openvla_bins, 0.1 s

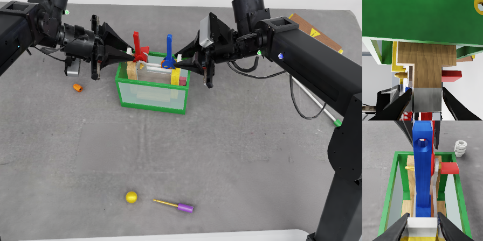R -4 -136 676, -89 12 45, 11 -88 46, 22. L -119 -153 677, 84 13 52, -14 -88 45, 23. Camera 704, 5 -46 -89

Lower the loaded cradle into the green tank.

128 128 128 128 128 128 0 128 128 128 128 128 128 0
